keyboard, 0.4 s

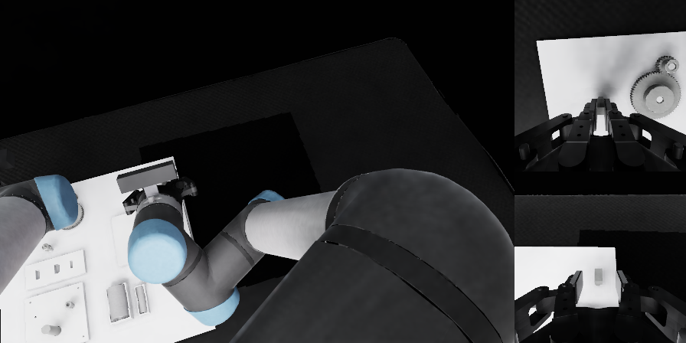R -194 702 317, -21 71 67, 95 -1 30, 38. L -466 737 246, 0 100 0, 97 0 25, 9. Camera 775, 0 90 44, 100 0 0

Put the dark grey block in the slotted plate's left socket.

L> d4 r31 s10 x8
